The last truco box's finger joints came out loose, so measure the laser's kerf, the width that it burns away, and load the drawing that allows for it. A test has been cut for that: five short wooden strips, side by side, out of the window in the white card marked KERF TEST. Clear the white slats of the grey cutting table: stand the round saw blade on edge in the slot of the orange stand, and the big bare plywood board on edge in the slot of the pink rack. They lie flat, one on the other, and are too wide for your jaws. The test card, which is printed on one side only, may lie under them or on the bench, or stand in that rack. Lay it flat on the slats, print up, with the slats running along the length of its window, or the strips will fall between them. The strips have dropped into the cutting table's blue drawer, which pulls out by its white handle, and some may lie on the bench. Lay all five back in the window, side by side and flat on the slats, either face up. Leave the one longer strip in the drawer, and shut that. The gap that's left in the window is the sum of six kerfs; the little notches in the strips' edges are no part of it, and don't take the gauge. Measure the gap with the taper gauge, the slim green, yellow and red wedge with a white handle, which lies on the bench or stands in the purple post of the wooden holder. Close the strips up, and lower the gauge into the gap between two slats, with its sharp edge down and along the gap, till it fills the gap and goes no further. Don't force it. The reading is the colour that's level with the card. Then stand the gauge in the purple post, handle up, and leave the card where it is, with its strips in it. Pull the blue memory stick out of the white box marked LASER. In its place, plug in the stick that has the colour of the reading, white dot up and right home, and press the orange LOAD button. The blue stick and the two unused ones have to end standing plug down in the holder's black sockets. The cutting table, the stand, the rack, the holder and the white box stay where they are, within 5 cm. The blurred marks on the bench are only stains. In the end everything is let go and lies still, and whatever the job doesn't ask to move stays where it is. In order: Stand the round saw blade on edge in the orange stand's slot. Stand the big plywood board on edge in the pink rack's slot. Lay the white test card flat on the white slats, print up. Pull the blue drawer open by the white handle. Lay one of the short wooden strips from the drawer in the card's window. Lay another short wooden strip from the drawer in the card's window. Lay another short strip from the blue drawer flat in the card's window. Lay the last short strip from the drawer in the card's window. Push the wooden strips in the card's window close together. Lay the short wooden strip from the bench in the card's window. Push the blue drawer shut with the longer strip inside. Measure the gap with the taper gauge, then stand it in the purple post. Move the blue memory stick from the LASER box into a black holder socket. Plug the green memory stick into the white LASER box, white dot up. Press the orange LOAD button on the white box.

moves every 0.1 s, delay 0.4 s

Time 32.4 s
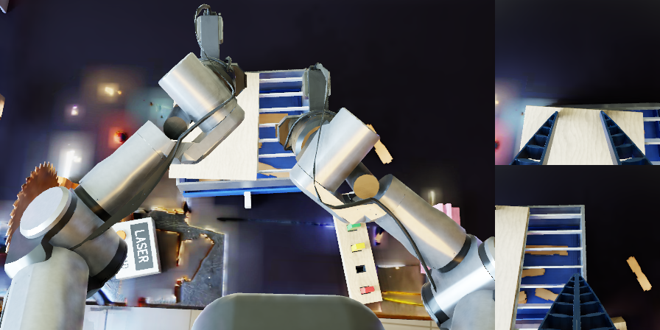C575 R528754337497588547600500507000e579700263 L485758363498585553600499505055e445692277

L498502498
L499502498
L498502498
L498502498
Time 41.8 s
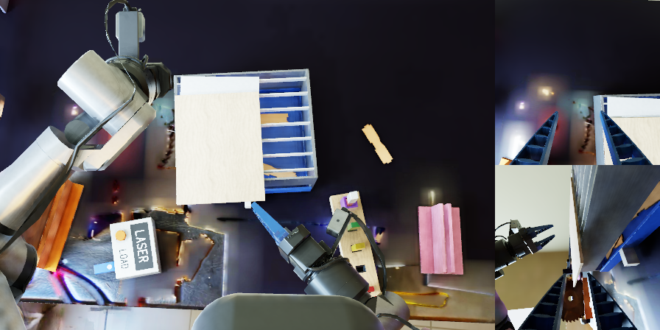C575 R504758300432512573510599494028e597707224 L455743356498585552600499505055e416688271

L500498501e497495501
L500498502e497495501
L500496502
L500497502
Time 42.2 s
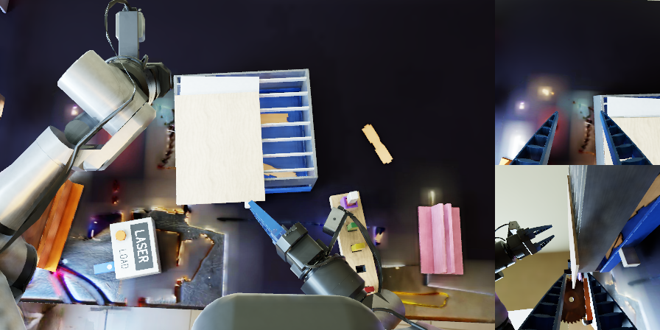C575 R502759301432511572508599493028e596708228 L455743356498585552600499506055e416688271

L500498502
L500498501
L500498501
L500498501
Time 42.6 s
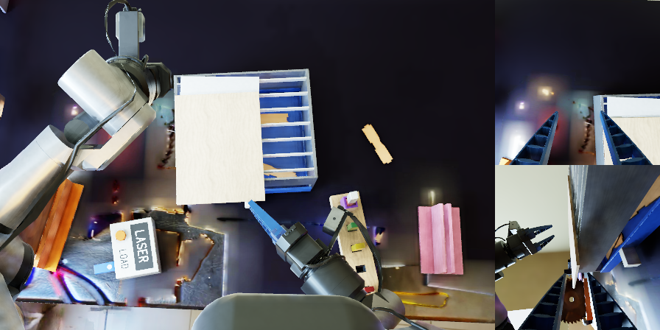C575 R502759301432511572508599493028e596708229 L455743356498585552600499505055e415687271

L500498502
L500498502
L500498501
L500498501
L500498501
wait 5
R494501504
R489502509
R488501511
R491500511
R493500509e495500514
R496499506e498498514
R495499503
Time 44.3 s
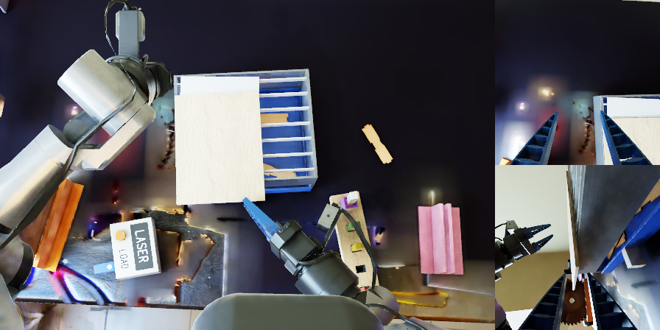C575 R499759303432511572508599492028e594709230 L455743357498585552600499505055e415687271

R497500504
R496500505
R495500505
R495500505
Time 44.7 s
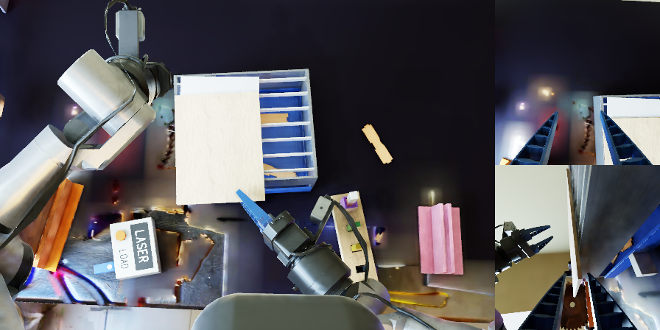C575 R497759306432511573507599492028e592709234 L455743357498585552600499505055e415687271

R497500505e498498510
R499500503500500500473e499498509
R499499500501499500473
R501500500500500499485
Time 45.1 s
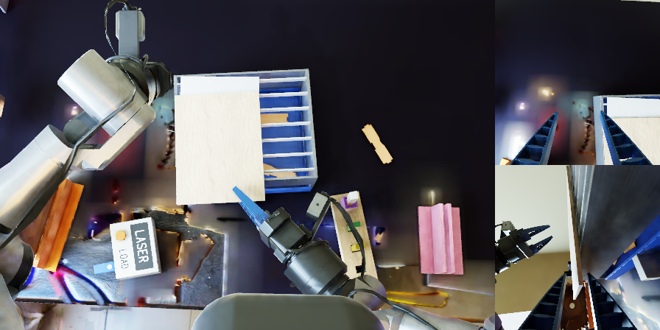C575 R495759307432511572508599492028e591710235 L455743357498585552600499505055e415687271

R502503499499500499495
R502504499
R503505499
R503505499
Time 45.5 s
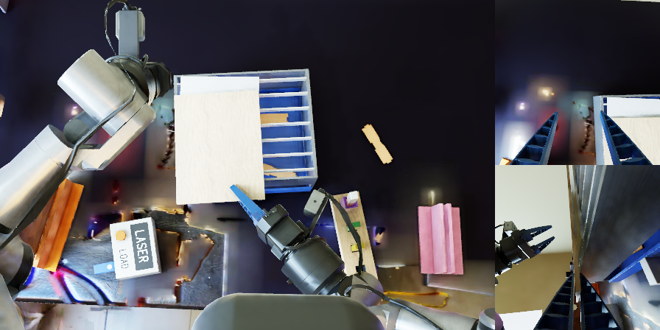C575 R494758309432509573507600493006e590709238 L455743357498585552600499505055e415687271

R503505499
R503505499
R502505499
R502505499
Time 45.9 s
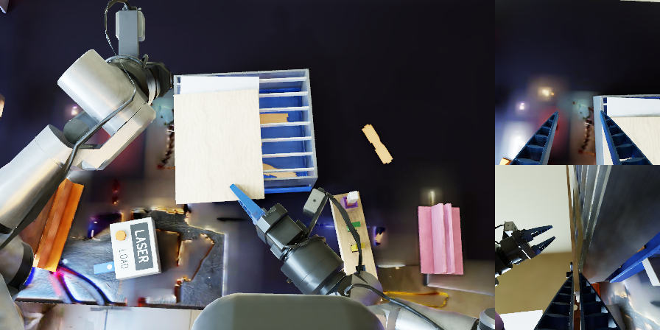C575 R494758309432509573506600493005e590709238 L455743357498585552600499505055e415687271

R502505499
R502504499
R502504499
R509491494501500497496
R515478490501500496496
R529474488504502491496
R538474488508503486497
R542473487510503485497
R541473486510503485497
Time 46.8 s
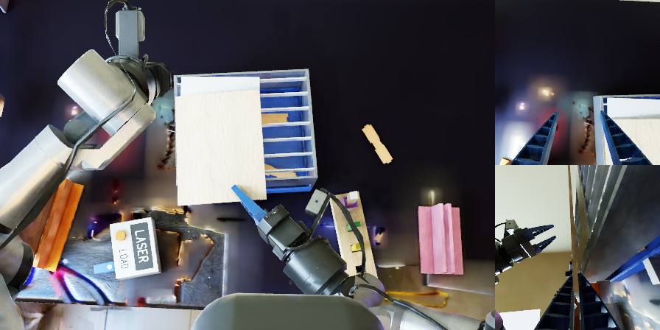C575 R496755307432510572509599494004e593707236 L455743357498585552600499505055e415687271

R541474487510503484497e528471471
R541473487510503484497e526469472
R538478488508503486497
R534482489508503488497
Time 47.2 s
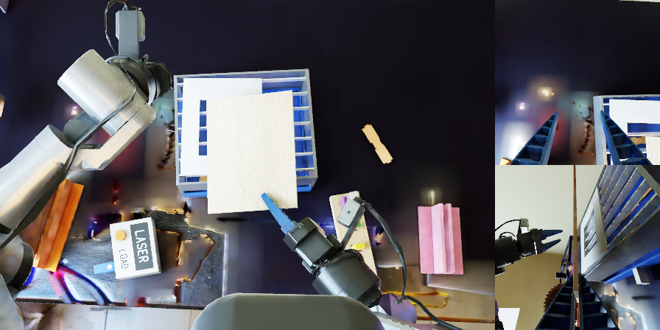C575 R510746302437516576530595505004e606699226 L455743357498585552600499505055e415687271

R527485492507502490497
R528487491506502489497
R531487491506502488497
R529489491505502489497
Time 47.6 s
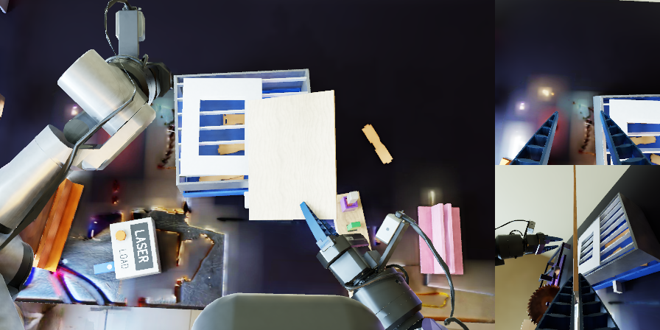C575 R526737297444519581550585515004e616686217 L455743357498585552600499505055e415687271

R530491491502502490497
R532491489499502490497
R534492489498502490497
R522494493499501493498e504474499
